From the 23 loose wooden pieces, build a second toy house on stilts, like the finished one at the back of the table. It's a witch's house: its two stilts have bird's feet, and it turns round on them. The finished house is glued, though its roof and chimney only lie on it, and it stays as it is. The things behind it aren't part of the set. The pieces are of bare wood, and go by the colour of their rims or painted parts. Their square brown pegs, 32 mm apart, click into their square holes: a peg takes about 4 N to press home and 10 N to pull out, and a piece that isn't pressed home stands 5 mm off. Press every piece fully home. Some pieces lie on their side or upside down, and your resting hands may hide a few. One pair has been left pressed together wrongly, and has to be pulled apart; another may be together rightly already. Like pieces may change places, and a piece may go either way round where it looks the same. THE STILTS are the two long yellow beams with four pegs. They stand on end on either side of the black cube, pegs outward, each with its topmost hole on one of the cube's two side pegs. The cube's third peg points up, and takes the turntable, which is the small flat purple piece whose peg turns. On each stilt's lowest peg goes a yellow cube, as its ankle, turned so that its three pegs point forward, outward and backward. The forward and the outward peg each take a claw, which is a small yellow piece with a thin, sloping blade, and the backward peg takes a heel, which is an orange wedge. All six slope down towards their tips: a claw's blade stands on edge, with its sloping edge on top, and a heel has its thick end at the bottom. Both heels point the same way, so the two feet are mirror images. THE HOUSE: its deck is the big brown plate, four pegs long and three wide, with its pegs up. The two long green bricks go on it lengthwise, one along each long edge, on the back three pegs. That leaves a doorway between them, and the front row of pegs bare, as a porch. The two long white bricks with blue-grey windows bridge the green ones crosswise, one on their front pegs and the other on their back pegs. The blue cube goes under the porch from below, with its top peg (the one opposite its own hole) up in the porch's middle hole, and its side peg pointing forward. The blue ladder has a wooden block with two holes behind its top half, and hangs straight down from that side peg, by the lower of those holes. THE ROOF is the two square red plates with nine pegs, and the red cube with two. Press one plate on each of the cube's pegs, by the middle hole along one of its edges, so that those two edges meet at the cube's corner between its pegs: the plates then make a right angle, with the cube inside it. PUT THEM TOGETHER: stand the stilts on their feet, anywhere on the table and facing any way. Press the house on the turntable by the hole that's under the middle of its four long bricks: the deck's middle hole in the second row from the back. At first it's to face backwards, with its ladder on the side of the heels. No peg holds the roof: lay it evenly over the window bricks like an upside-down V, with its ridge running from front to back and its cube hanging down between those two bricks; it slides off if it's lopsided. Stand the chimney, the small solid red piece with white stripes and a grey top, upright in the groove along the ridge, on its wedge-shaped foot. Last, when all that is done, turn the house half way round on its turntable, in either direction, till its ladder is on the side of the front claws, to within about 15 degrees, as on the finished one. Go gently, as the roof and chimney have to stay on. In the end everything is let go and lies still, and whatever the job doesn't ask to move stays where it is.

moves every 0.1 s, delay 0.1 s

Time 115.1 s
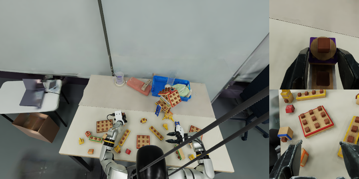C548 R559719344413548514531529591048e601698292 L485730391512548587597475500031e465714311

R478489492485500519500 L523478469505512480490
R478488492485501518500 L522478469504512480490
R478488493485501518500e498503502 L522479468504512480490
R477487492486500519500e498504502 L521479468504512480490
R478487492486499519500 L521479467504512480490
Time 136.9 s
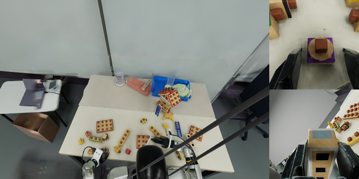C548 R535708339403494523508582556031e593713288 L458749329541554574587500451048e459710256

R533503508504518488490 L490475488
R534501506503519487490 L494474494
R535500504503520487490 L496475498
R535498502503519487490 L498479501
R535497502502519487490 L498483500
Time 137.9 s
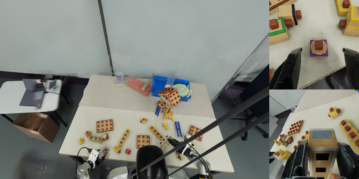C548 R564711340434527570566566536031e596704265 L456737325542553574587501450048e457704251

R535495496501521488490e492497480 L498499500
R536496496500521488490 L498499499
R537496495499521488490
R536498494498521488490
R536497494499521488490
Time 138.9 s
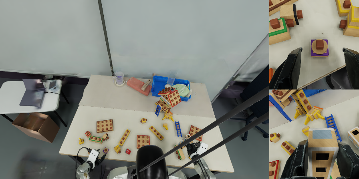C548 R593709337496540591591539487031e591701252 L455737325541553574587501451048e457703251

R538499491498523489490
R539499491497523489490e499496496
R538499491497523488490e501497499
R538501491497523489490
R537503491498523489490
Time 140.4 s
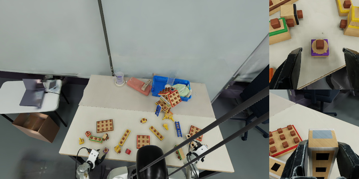C548 R623722331579531554555503417031e582718261 L455737325541553574587501451048e457703251

R502510496498506495490
R502506497499504496490
R502505497499503497490
R501505498499501497490
R500506498
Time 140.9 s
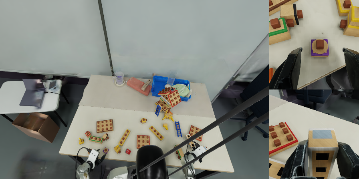C548 R624727331583529548550501414031e579720263 L455737325541553574587501451048e457703251

R501507498
R501505497
R501502497
R500499497
R501499496
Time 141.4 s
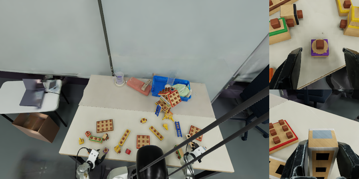C548 R623729331583529548550501414031e578721263 L455737325541553574587501451048e457703251

R501499497
R501499497
R500499498
R500499498
hold
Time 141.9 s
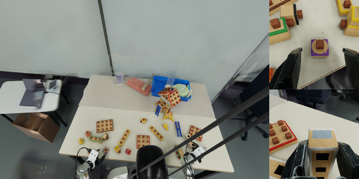C548 R624729331583528548550499413031e578721263 L455737325541553574587501451048e457703251

hold
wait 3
R500503500
R500506500
R500508499
R500509499
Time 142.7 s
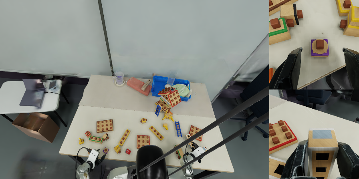C548 R623729331583527548550500414031e578721262 L455737325541553574587501451048e457703251

R500509500
R501507500
R501504500
R500503499
R500503499
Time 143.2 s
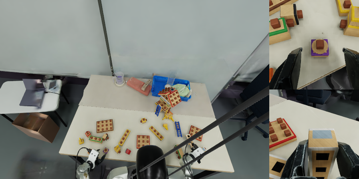C548 R624731330583527548550500413031e577721262 L455737325541553574587501451048e457703251

R500503499
R500503500
R500503500
R500503500
R500503499
R500503499
R500503499500500501520
R500503500500500501520
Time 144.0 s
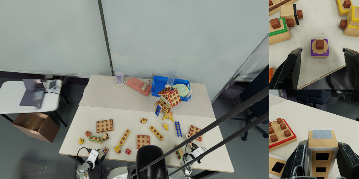C548 R624731330584527548550500413032e577721262 L455737325541553574587501451048e457703251

R490499495500500501516
R481492490
R480484491497494501518
R485478496494487503518
R491476500491483505510
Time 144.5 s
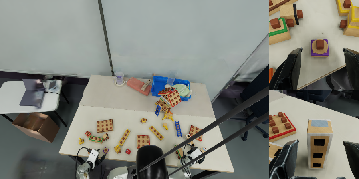C548 R619730327581530550553496415061e576719258 L455737324541553574587501451048e457703251

R494477501491482506500
R493478501491482506500
R491478501491482507500
R486486499491482507500
R482494497490482507500
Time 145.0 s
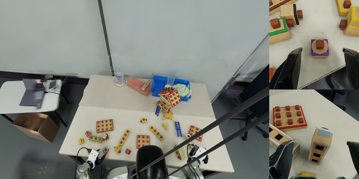C548 R615722326563545563574488434066e587705252 L455737324541553574587501451048e457703251

R480501496490482506500e507469488
R480504497491482505500
R481507497491483506500
R483508497491483506500
R484510496490482505500
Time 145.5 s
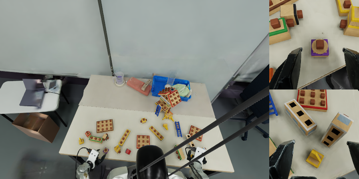C548 R606724324539561568591487459066e591693248 L455737324541553574587501451048e457703251

R486511495490483505500
R487511495489483504500
R488511495489483504500
R488511495489484504500
R488511495490484504500
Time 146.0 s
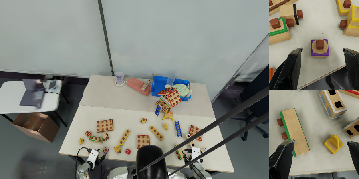C548 R597730322513576564599492489066e593686249 L455737324541553574587501451048e457703251

R494507497494490502500
R495507496494492502500
R495507496494492502500e506488507
R494507496493491502500e506487508
R497504499497494502500
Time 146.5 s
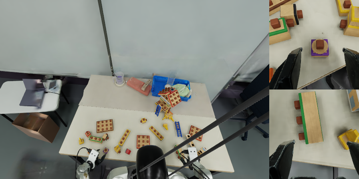C548 R592734319498583555600496508066e596683252 L455737324541553574587501451048e457703251

R498502501498495502500
R498503500497495502500
R497503500496494501500
R497504499496494501500
R499503499497496501500
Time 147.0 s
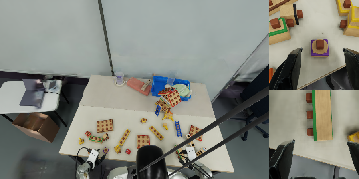C548 R589736318490586549598500519066e598680254 L455737324541553574587501451048e457703251

R502502500
R503500501
R503499502
R503498502
R503498502
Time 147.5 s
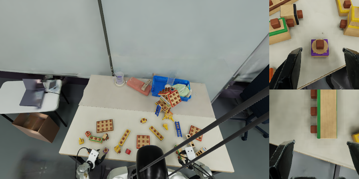C548 R588737318488588547598502522066e599680256 L455737324541553574587501451048e457703251

R502498502
R502498502
R501499501
hold
hold
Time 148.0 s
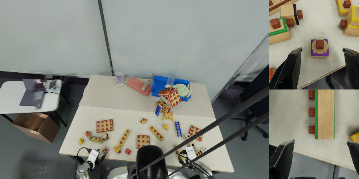C548 R589737318488587547598501522066e599680256 L455737324541553574587501451048e457703251

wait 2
R500508504
R501515509
R501521510
R500521507
R499519504
R499512503
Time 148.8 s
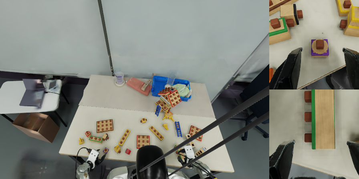C548 R589743322488587548598502521066e600683260 L455737324541553574587501451048e457703251

R499510503
R499508503
R499508504
R499507502
R498508503
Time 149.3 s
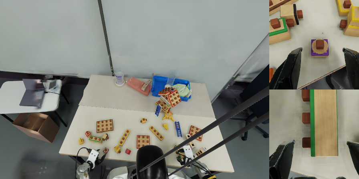C548 R589747323488587547598502520067e601685262 L455737324541553574587501451048e457703251

R498508504
R499506503
R499503501
R499501500
R499500501501500500460
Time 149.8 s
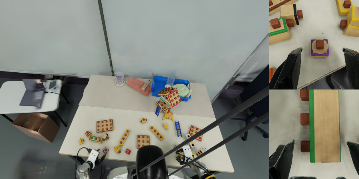C548 R589749324489588547598502520067e602687264 L455737324541553574587501451048e457703251

R498500501501500500460
R499500501501499500460
R498500500500499500460
R499500500500499500460
R499501500500500500460
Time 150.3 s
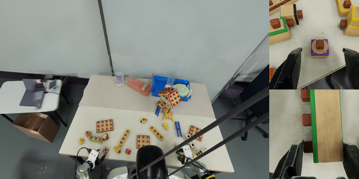C548 R589749324489587547598502520043e602687263 L455737324541553574587501451048e457703251

hold
hold
hold
hold
R497489501 L511491506504504500505
R495478502500500501490 L523482511508508500505
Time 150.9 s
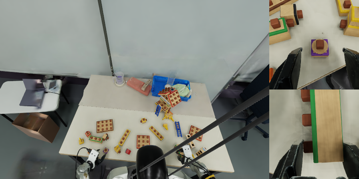C548 R589749324489587548598501520043e602687263 L456737325541553574587501451049e457704251

R484474507502500507490 L532474515511512501500
R474477512505501513490 L534473516512513501500
R471482513505501514490 L532476514510512501500
R469484513505501515490 L532476513510512500500
R468486513504500516490 L533475513510513500500
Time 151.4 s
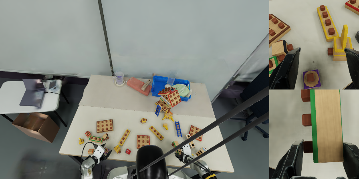C548 R582741328479583551597512520043e602686264 L467727330552543574578511439053e456704253

R469488512503499516490 L531476513510512500500
R468489512503498516490 L532477513510512501500
R468489512503498516490 L533477513510512501500
R470490511503498515490 L531478511509512500500
R470490510503497516490 L532480511509512500500
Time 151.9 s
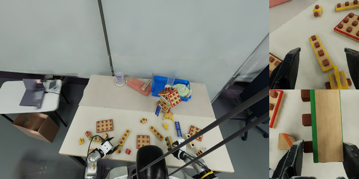C548 R568735333461574555592531523043e603689268 L480717337564533570566523429053e453706260

R470490511503497516490 L534480513509513500500
R471490510502497516490 L534482512509512501500
R471490510502495515490 L534488513508512501500
R469490510502494516490 L537491514509512501500
R471490509502494515490 L535495514509512501500
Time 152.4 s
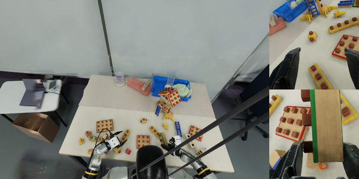C548 R556731339443561555582548531043e603694274 L494708343576523561552536423053e449708271

R469490509502493516490 L534502515508511502500
R467489511502492516490 L535507517509512502500
R473491509501493513490 L529508514507509502500
R472491509501491513490 L522509510505507502500
R469490509502490514490e488521522 L518507507504506502500
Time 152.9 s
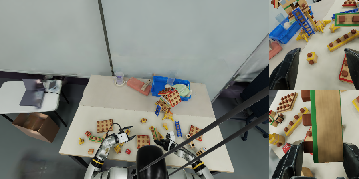C548 R543726344427545551566563541043e601702282 L507707350584516551539547421053e451712286

R473491507502491512490e488520519 L514503506504505501500
R478495505501492509490 L508502503502503501500
R481494505501492507490 L504501501
R481492506502492507490 L503499500
R484493505501493506490 L503498501
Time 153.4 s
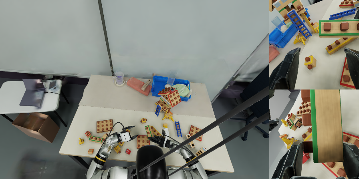C548 R533723347415531543550571550043e596708290 L511709352586516548536549420053e452714289

R487495503501494505490 L502497501
R489494503501495505490 L502498501
R490494502502496504490
R490493503502496504490
R490493503502495504490
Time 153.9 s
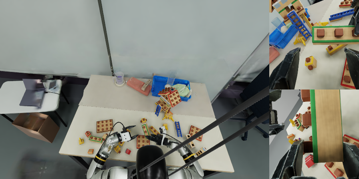C548 R528722349411525537543573553043e594710294 L511709352586516548535549420053e453714290

R490492503502495504490
R493494502501496503490
R495494500501498502490
R497495500
R497494500
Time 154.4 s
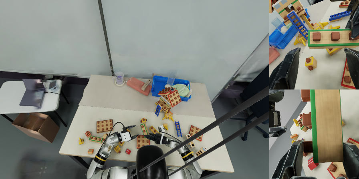C548 R526721350409523534539574555043e592711297 L511709352587516548535550420053e453714290

R496494499
R497493499
R497494500
R498495500
R499497500
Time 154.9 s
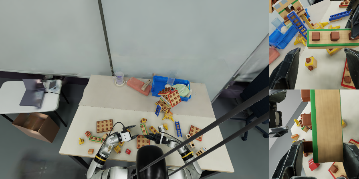C548 R525720350408522534538574556043e592711297 L511709352587516548535550420053e453714290

hold
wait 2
L507503501500500498500
L514507503499501497500
L512506502499501497500
L511506504
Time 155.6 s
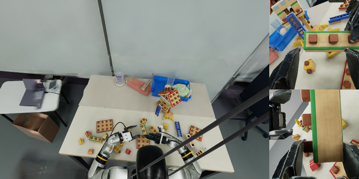C548 R525720349408521533537574556043e592711297 L514710352587514547535549420053e454715291

L511504505
L512503506
L506503503
L505503503
L506502503
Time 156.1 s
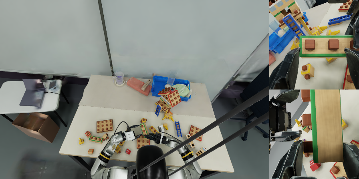C548 R525720349408521533537574556043e592711297 L518711354588513546535548420053e457717294

L507501504
L505501503
L504502503
L505502503
L504501502
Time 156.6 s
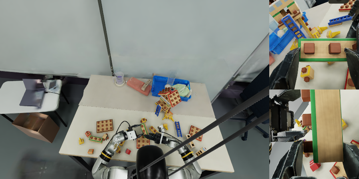C548 R525720349408521533537574556043e592711297 L520712355588513546535548420053e458717296

L503501501
L501500501500499500460
L501499501500499500460
L501500500500500500460
L501500500500500500460
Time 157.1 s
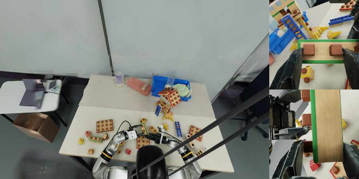C548 R525720349408521533537574556043e592711297 L521712356587513547536548420045e458717296

L501500500500500500460
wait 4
R500500500500500500519 L500499500
R500501500500500500519 L500499499
R508499496500500500516 L500498499
R517499494 L500497499
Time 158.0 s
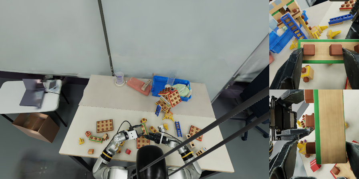C548 R525720349408520533537574556059e593711297 L521712356587514547536548420045e458717296

R522497492 L499498500
R521495493
R517496494 L489503500
R515497495 L478509499500499499490
R509499497 L467507498495491499490
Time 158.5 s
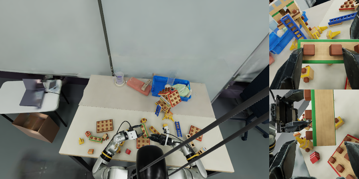C548 R533718347408520534537574556060e597707292 L520713355587514547535548420045e458717295

R505500498 L462499497492485498490
R502501499 L461491495489481497490
R502502499 L461487496489481497490
R502503499 L462487496489480497490
R502503499 L461488495489480497490
